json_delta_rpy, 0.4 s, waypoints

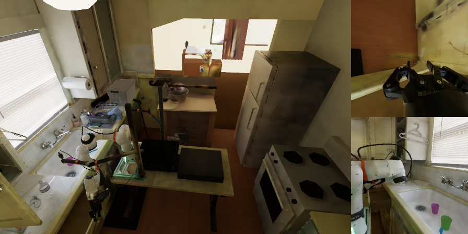R 28 663 -62, -28 54 -79, 0 82 57, 57. Camera -690 1269 1427, 10 -81 -57, -99 -13 0

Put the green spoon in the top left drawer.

{"arm": {"position": {"x": 65.0, "y": -64.0, "z": 34.3}, "rotation": {"roll": 1.7, "pitch": 2.8, "yaw": 3.1}, "grip": 0.66}}
